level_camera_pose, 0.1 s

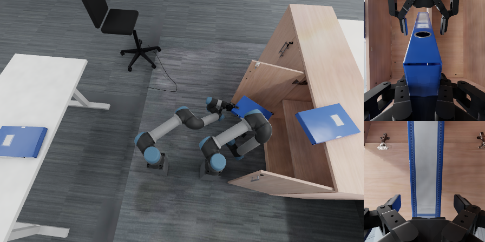R 607 1420 669, 64 0 77, 0 100 0, 85. L 529 1420 780, 94 0 -33, 0 100 0, 36. Camera 1855, 0 91 42, 100 0 0
R652855417564500577500600500085 L632855445594500467500600500036

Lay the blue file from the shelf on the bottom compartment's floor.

R651855418565500576500600500045 L632855445594500467500600500000
